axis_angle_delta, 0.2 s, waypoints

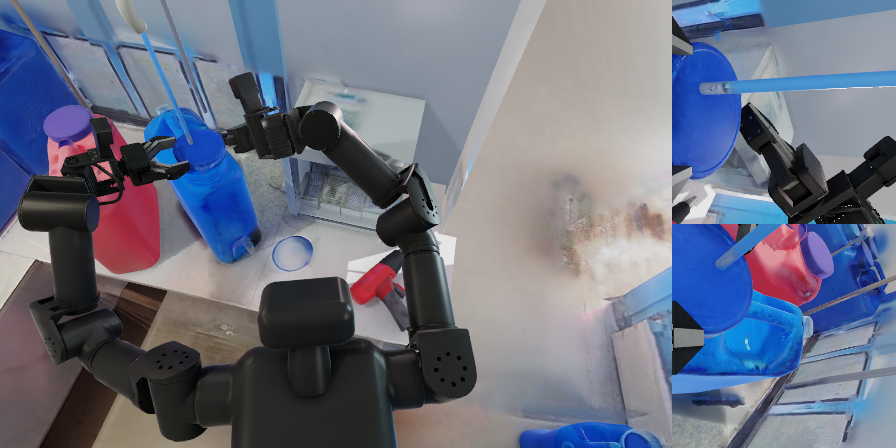R 572 175 469, 53 65 -55, 64 -73 -25, 0. L 529 278 469, 45 -86 -22, -89 -46 0, 79. Camera -125 -37 1185, 52 -4 -85, -8 -100 0

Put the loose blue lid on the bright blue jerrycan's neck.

right position: -0.2 1.6 -1.0; rotation: 0.36 0.14 0.92 1.3
left position: 0.4 0.4 -1.5; rotation: 0.01 0.05 -1.00 1.4; gripper: 7.6
